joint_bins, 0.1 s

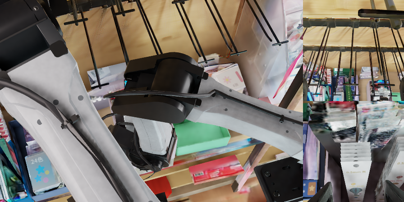R joints 58 168 68 38 37 49, 291 85 249, 70 -1 -71, -1 -100 0, 57. L joints 19 52 66 -47 15 10, 279 242 825, 84 2 -54, 2 -100 0, 98. Camera -146 162 1227, 46 -13 -88, -27 -96 0

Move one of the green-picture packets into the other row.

126 130 132 128 127 126 150 128 128 128 128 128 128 255
